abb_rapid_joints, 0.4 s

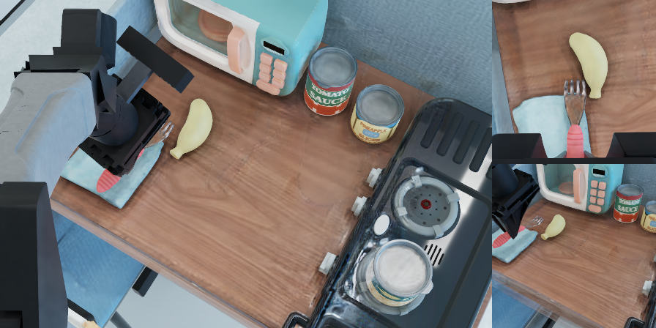R joints 30 90 55 -39 10 38, 249 143 57, 31 -2 -95, -16 -99 -3, 18. Camera 39 -173 823, 35 21 -91, 51 -86 0
MoveAbsJ [30.4,90.0,54.8,-39.4,10.0,38.5], vmax, fine, tool0;
g_MoveTo 17.8;

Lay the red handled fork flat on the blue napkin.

MoveAbsJ [37.7,94.5,59.2,-38.7,10.9,42.8], vmax, fine, tool0;
g_MoveTo 3.4;
